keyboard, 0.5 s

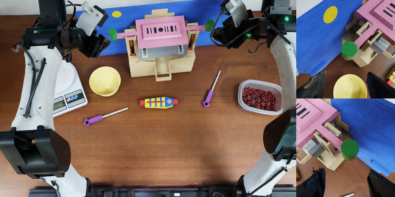R 217 652 469, -52 70 49, 69 0 73, 48. L -154 643 436, 44 73 52, 78 -2 -63, 56. Camera 895, -1 94 35, 100 1 0

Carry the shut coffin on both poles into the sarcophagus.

R> a10 f95 s94 i1 e32 L> a44 f84 s87 e12 l1
